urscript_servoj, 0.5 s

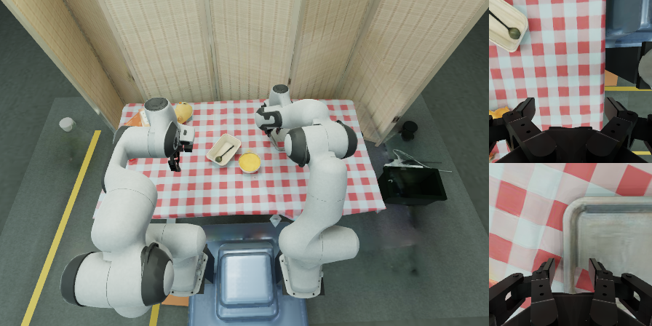R joints 0 36 10 -105 -8 140 -55, 638 -152 59, -1 1 -100, 40 -92 -1, 42. L joints 1 -40 0 -154 1 112 46, 325 257 311, -2 1 -100, -100 0 2, 85. Camera -196 -18 1246, 48 1 -88, 1 -100 -1
servoj([-0.0087, 0.6289, 0.1720, -1.8308, -0.1391, 2.4437, -0.9568]) # right
rq_move(130) # right
servoj([0.0185, -0.7053, 0.0012, -2.6802, 0.0112, 1.9528, 0.8001]) # left
rq_move(0) # left

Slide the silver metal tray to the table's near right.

servoj([-0.0102, 0.6244, 0.1690, -1.8547, -0.1512, 2.4602, -0.9657]) # right
